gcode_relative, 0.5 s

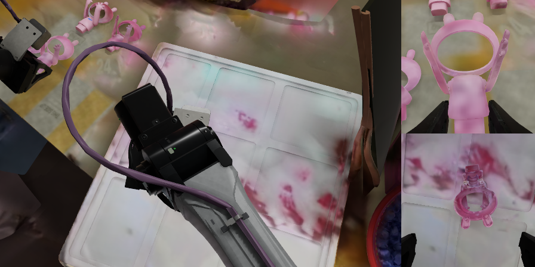R 299 97 154, 30 16 -94, 29 -96 -7, 90. L 420 484 50, 63 -14 -76, -27 -96 -5, 33. Camera 73 -49 814, 41 20 -89, 44 -90 0

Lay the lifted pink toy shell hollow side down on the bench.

T1 G91 G1 X5.1 Y0.9 Z-14.3 A-1.2 B-0.7 C0.9 S89.6
T2 G91 G1 X-0.8 Y1.1 Z-18.1 A-0.2 B0.8 C0.9 S20.0
